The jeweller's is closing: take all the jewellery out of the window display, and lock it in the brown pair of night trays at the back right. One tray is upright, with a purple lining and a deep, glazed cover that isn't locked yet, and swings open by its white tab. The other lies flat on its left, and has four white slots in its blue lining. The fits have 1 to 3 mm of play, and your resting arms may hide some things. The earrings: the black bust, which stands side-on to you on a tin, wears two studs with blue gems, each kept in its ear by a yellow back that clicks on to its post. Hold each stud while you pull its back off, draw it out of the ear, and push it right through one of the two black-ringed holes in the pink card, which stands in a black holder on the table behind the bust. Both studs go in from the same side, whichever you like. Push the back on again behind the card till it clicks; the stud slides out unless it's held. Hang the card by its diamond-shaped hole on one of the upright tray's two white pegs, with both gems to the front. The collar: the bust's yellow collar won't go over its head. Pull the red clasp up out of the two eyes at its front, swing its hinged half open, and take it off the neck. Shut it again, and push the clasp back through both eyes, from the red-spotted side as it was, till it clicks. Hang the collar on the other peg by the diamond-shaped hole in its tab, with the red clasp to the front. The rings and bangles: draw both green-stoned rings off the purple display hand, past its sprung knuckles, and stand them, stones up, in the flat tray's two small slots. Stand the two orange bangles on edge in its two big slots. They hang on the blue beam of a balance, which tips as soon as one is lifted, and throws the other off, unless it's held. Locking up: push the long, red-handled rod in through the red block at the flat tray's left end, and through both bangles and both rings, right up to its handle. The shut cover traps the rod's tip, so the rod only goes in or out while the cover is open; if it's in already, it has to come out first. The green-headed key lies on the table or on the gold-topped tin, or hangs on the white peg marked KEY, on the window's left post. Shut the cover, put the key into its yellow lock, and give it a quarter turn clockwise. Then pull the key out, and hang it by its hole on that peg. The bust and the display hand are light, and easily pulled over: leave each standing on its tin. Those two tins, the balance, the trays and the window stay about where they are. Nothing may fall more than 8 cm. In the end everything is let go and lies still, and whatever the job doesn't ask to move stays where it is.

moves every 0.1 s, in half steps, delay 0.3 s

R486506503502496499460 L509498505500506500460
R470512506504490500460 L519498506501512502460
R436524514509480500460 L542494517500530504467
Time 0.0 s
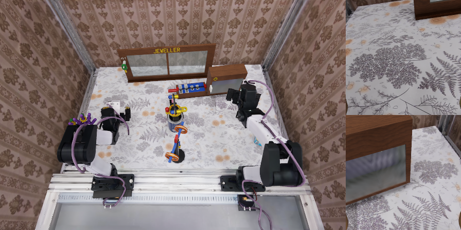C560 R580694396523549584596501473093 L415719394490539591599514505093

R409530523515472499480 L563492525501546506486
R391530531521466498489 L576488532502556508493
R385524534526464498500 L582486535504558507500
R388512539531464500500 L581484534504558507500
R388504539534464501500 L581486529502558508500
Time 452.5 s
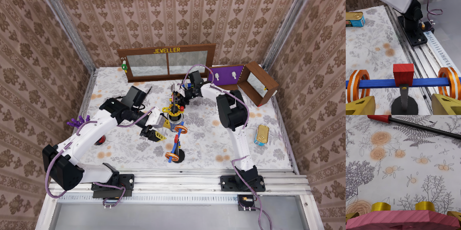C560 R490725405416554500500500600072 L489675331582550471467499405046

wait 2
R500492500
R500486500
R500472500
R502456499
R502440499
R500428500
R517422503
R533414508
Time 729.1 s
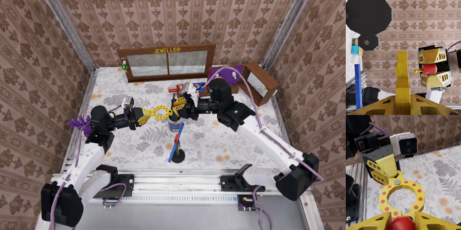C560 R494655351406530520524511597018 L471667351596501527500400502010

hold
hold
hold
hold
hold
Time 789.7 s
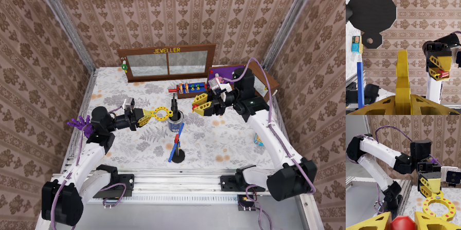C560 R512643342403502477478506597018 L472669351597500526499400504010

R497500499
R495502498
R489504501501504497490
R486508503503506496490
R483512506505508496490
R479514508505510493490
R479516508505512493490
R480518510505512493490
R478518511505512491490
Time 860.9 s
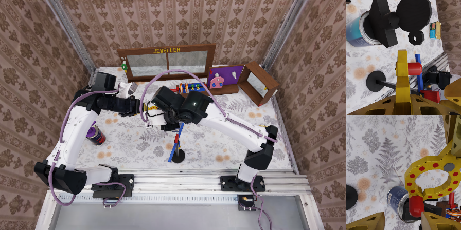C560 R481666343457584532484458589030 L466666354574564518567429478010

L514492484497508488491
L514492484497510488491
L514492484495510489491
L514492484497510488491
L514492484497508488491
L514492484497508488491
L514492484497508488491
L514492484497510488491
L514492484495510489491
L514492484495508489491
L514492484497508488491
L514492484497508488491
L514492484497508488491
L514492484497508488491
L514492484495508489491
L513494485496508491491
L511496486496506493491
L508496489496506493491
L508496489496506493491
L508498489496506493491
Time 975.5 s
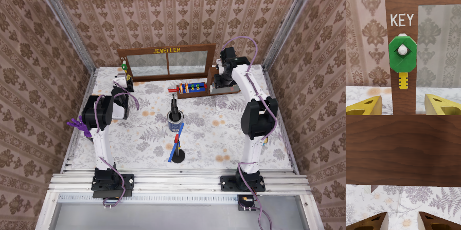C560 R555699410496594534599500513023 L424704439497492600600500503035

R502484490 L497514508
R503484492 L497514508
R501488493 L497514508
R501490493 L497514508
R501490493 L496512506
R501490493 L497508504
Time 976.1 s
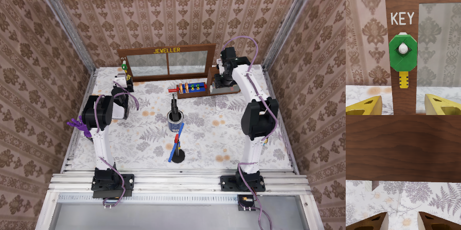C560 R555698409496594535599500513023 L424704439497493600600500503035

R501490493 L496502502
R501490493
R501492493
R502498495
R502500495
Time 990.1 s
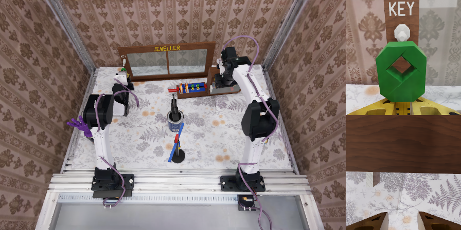C560 R555697408496594535599500513023 L423706444497496600600500503010

L503486501506500499492
L503486501506500499492
L503486501506500499492
L503486501506500499492
L504486500506502499492
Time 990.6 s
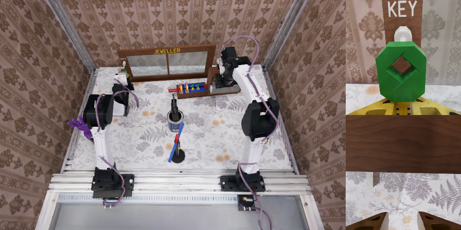C560 R555696408496594535599500513023 L423706444496496600600500504010

L505486502506502499492
L505488502
L505488502
L505490502
L505490502
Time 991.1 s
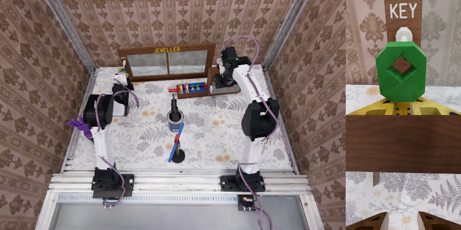C560 R555696408496594535599500513023 L423705444496496600600500504010

L505490502
L505490502
R485490501502500504528 L505486493
R469480500504502507528 L505484484
R425450492510504520515 L507478463
R386422487515504531500 L507468445
R372404480518504536500 L520444432509502509492
R380396479517506539500 L533430426515502517492
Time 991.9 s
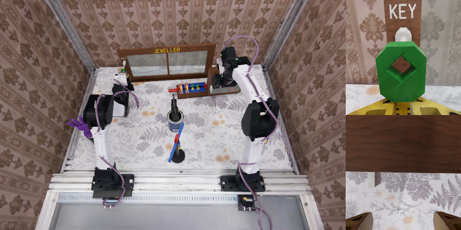C560 R554696408495594535599501512050 L423706442496496600600500504010

R389400474512510539500 L552420419520504528492
R391408469508510539500 L562416414521504539492
R387412460502508541500 L564416413522504545492
R384410450501506544500 L563414415523502547492
R389406443500506545500 L560418417524502548492
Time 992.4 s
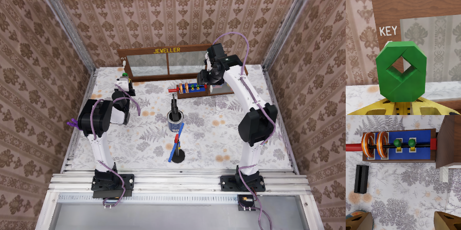C560 R531682404478588542598518512051 L430698427500492600600507500009

R391402438500506545500 L560424417522500549492
R396400433497504544500 L561428415522500549492
R399400431495504545500 L561430415520500550492
R407406428493502544500 L558434418519498548492
R412408425490502543500 L556440423518498549492
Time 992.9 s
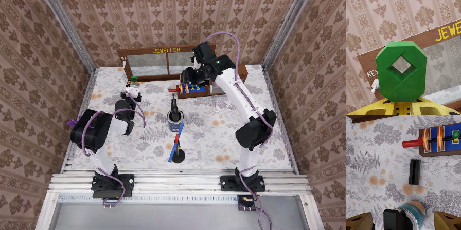C560 R507667392458580543590543510051 L447680407512478597593536497009

R413406418488500544500 L559450424512496552492
R411402410486498545500 L565460424508496556492
R424428432489498537500 L554480442503494552492
R440454460492500529500 L539502465498492546492
R454482496495502518500 L518530496491490536492
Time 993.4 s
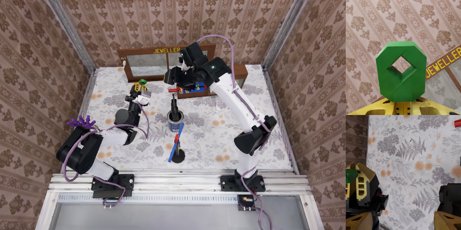C560 R491654379441572538579561507051 L460662390522464591583555502009

R452498517503502514500 L511542508486492527492
R452504521503500512500 L506538513487494520492
R453510523504498509500 L505534511487496515492
R462510523504500507500 L506530508488498512492
R467512523 L506528508490500512492
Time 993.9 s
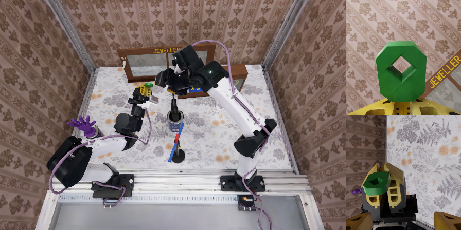C560 R482649372434567534572570503051 L465657382526463589574567507010

R469516519 L505524506492500511492
R471516519 L507524505492500511492
R471516519 L505524506492500511492
R473514518 L505524506491500509492
R473514518 L507524505491500509492
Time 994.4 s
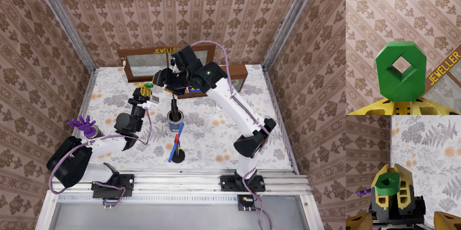C560 R481649372432565535570572503051 L465658383526465590572569506010

R473514518 L505524506491500509492
R473514518 L505524506491500509492
R473514518 L505524506491500509492
R477514516 L505524506491500509492
R485508510 L505524506491500509492
R494500505 L505520506493500508492
R496496502 L504516503495500507492
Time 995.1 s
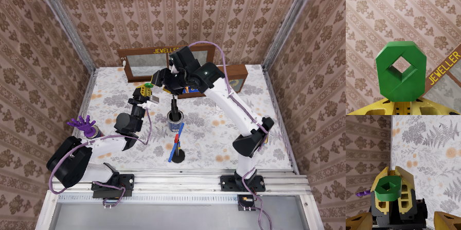C560 R479650373432564535570572503051 L465658383526465590572569506010

L503508501
L503504501
hold
hold
hold
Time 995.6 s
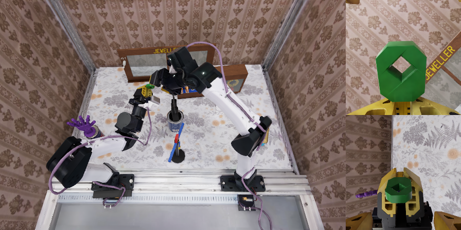C560 R477651374432564535569572504051 L466660383527469591569572504010

hold
R497496504
R495492507502500499500
R495492507
R500490500
R506490495
R506490495
R508490494
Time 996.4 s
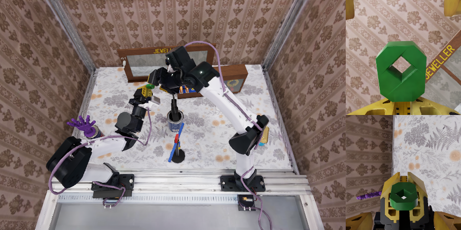C560 R475651376431564535569572504051 L466661383527470591569572504010

R508492494
R508494494
R508494494
R508494494
R508494494
R508494494
R508494494
R506494495
R505492496
R505494497
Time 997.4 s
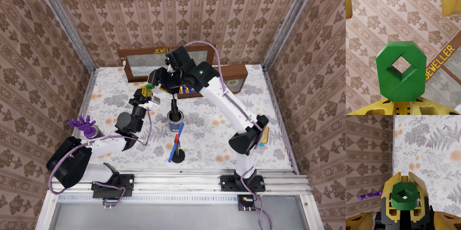C560 R475651376431564535569572504051 L466661383527470591569572504010

R504496498
hold
hold
hold
hold
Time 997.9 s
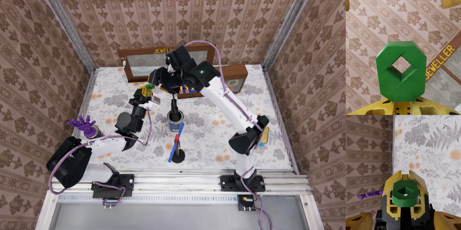C560 R476650375431564535569572504051 L466661383527470591569572504010

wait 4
R499500503
R497502504
R492508506
R487514511
R482518513
R476524519
R470530521
R469532524
R474528524
R477526522
R477526522
R477528520
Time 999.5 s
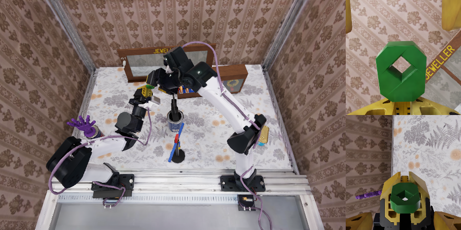C560 R474652376431564534569572504051 L466661383527469591569572504010

R477530520
R477532520
R480530519
R484526517
R486522513
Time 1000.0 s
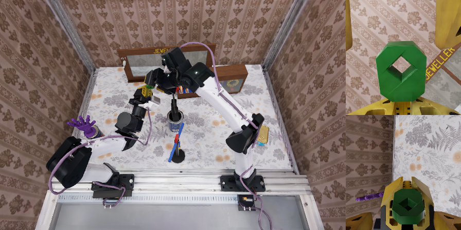C560 R472653377431563534569572505051 L466660383527469591569572504010

R486520513
R486520513
R488520512
R488520512
R488520512
R488520512
R488520512
R488520512
R488520512
R490520512
R491520509
R496512506
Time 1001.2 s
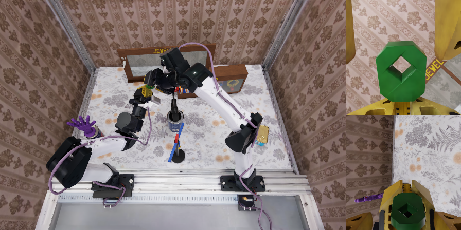C560 R471654378431563535569572505051 L466660383527469591569572504010

R497504504
hold
hold
hold
hold
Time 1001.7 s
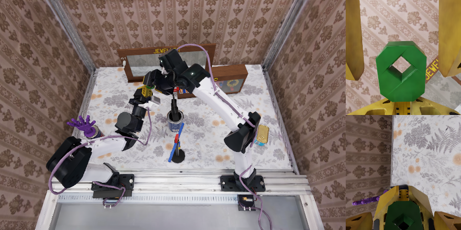C560 R470657379431564535569572504051 L466660383527469591569572504010

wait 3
R500498500500500500460
R500498500500500500460
R500498500500500500468
R502498499502500499473
R500498500500500500473
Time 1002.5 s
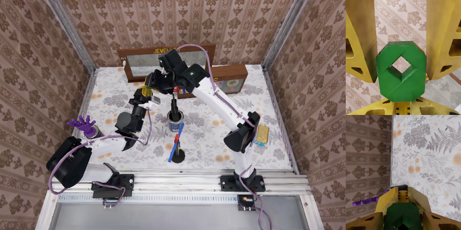C560 R469657379432564535569572504028 L466661383527469591569572504010

R500498500500500500473
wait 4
L499500498502500499516
L500500500500500500516
L497500499500500500512
R503494496
R503492496
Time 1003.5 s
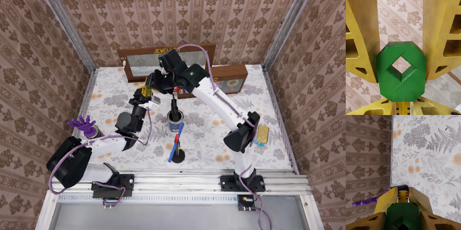C560 R469658379432564535570572504028 L466661384527470591569572504024

R503492496
R503492496
R503492496
R503492496
R503492496
R503492496
R503492496
R503492496
R503492496
R503492496
R503492496
R503492496
R503492496
R503494496
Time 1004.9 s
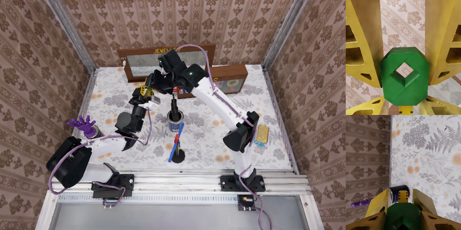C560 R469658379432564535570572504028 L466660383527469591569572504024

R504494498
R504494498
R504496498
R504496498
R504496498
R504494498
R504496498
R504496498
R504496498
R504496498
R504496498
R504496498
R504496498
R504496498
R504496498 L499504494
R504496498 L497506486
R503496496 L491512469
R503496496 L488512453
R504496498 L485514443
R504496498 L481508447503496496500
R503496496 L479502461504494494500
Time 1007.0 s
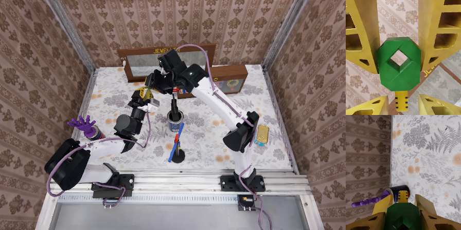C560 R469658379432564535570572504028 L465663379529471591568573502024

R503496496 L481498469504492494500
R504496498 L481498474504492494500
R504496498 L482494473504494494500
R503496496 L480492478505494493500
R503496496 L482490482505494493500
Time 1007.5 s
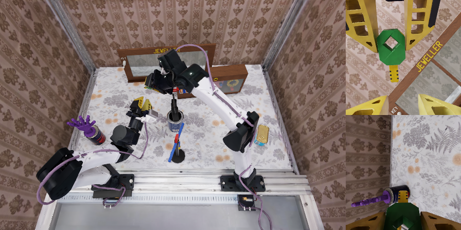C560 R469658379432564535570572504028 L464667370531472591567574500024

R504496498 L487494486504494494500
R504496498 L488494486504494494500
R503496496 L488490484504494494500
R503496496 L486490485504494494500
R503496496 L487488491503494492500
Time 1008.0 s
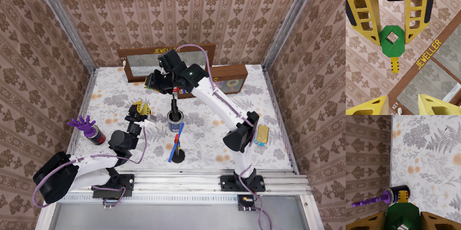C560 R469658379432564535570572504028 L463668367530471591567574501024

R504496498 L489492496502494495500
R503496496 L493494499502496495500
R504496498 L493494499502496495500
R504496498 L493494499502496495500
R504496498 L493494499502496495500
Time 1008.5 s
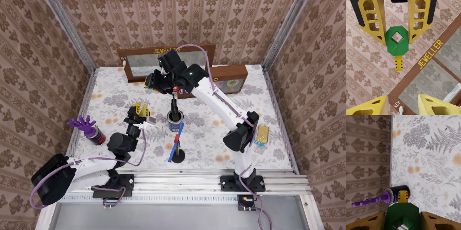C560 R469658379432564535570572504028 L462668365529470591568574502024

R504496498 L493494499502496495500
R503496496 L493492499502496495500
R504496498 L493492499502496495500
R504496498 L493492499502496495500
R504496498 L493492499502496495500
R504496498 L493492499502496495500
R504496498 L495492498502498495500
R504496498 L497492499
R503496496 L497494499
R503496496 L500496500
R504498498 L500496500
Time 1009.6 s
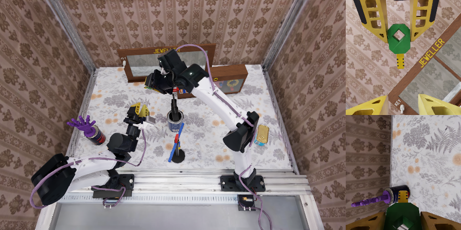C560 R469658379432564535570572504028 L461668365528470591568573503024

hold
hold
hold
hold
hold
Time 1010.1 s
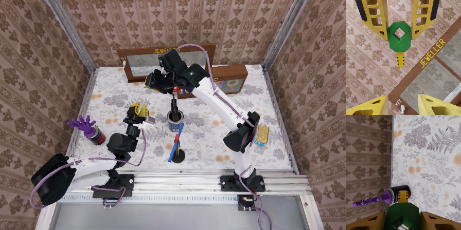C560 R469657379431564535569572504028 L461667365527469591569573504024

hold
R500504500
R499504498
R499504498
R517500503503502496490
R537496507505504496490
R563490507511506495490
R583484510516506492490
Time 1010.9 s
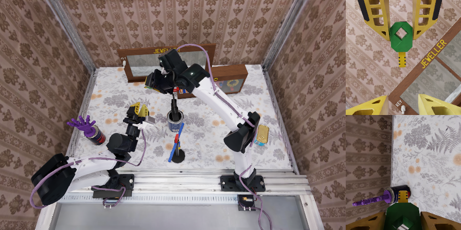C560 R470657379432564535569572504028 L461667365527469591569572504024

R587478513522506491490
R582484518530506489490
R580502518535508485490
R571510521533508486490
R567512527537510484490
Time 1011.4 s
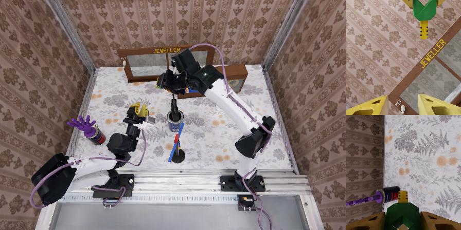C560 R483655378436565540572569504028 L461667365527469591569572504024

R565512533543510483490
R569522531547512482490
R572524534550514480490
R549508536544510485490
R550504538547512486490
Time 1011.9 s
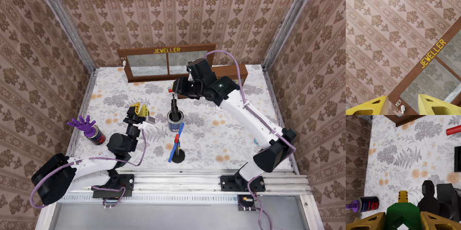C560 R500661376445565553579560510028 L461667365527469591569572504024

R554508538548512485490
R549510532542512486490
R554506533544514485490
R555504535549514482490
R551504531541512484490
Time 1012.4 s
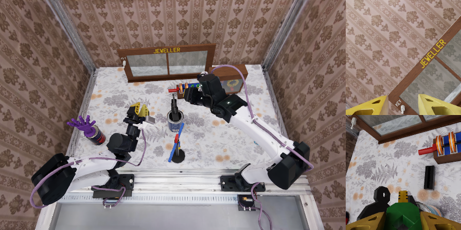C560 R512670377455558568586548516028 L461667365527469591569572504024

R554506529543514483490
R558504532548514483490
R549504527542512486490
R553502527544514485490
R554498529550514484490
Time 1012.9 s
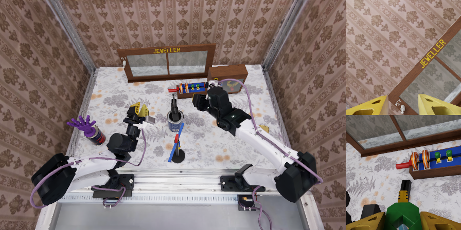C560 R523677378465547581592536519028 L461667365527469591569572504024

R547496524544514485490
R554498523546514484490
R556494524552514483490
R550492520545514487490
R551494517546514484490
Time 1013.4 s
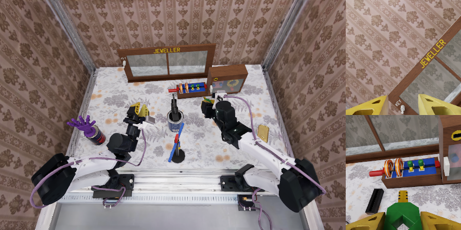C560 R534687379475535590596522518028 L461667365527469591569572504024

R552490519552514483490
R546498517542512486490
R545498520539512485490
R540476527546510489490
R529474523540508491490
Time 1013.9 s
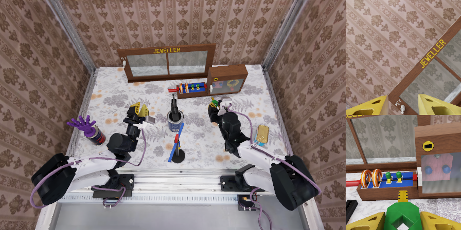C560 R545695380484519597599509514028 L461667365527469591569572504024

R514470529532502493490
R500452536530498498490
R499458534524498499490
R492466538517498498490
R489466537515496499490
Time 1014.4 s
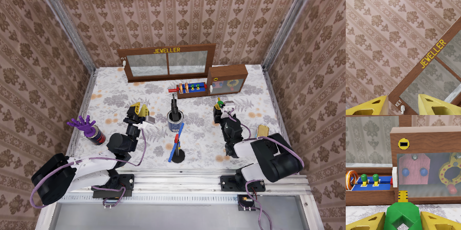C560 R552699383493507600600500508028 L461667365527469591569572504024

R490474538513496498490
R491482536510496497490
R491486531508496498490
R491486531508496498490
R491484531508496498490
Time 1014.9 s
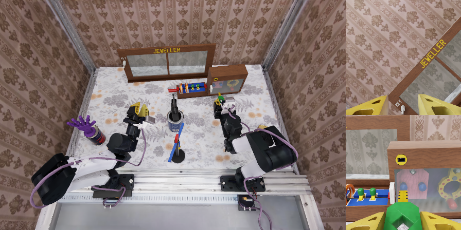C560 R552696388493501600600499507028 L461667365527469591569572504024

R492486529506496499490
R492488524506496499490
R492492520505496497490
R493496517
R492496515
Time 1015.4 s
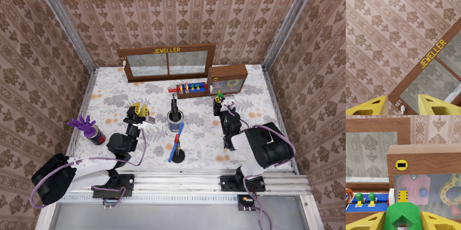C560 R552695392493499600600500507028 L461667365527469591569572504024

R494494514
R494494514
R494492514
R494492514
R494492514
R494492514
R494492514
R495492512
R495490512
R496492511
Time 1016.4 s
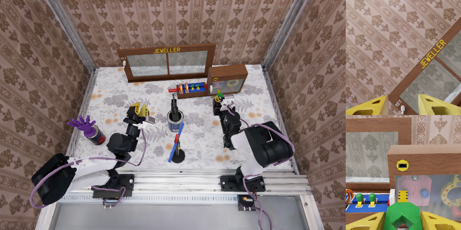C560 R552696392492500600600499508028 L461667365527469591569572504024

R496492511
R496494511
R496494511
R495492509
R495492509
R495492509
R495492509
R495492509
R495492509
R497494508
R498496505
R499496503
hold
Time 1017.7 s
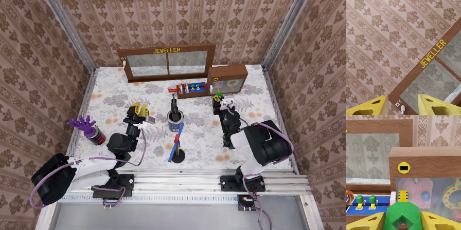C560 R551695393491498600600498509028 L461667365527469591569572504024

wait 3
R500500504
R500500509
R500500518
R501498524
R501500529
R500504527496500500490
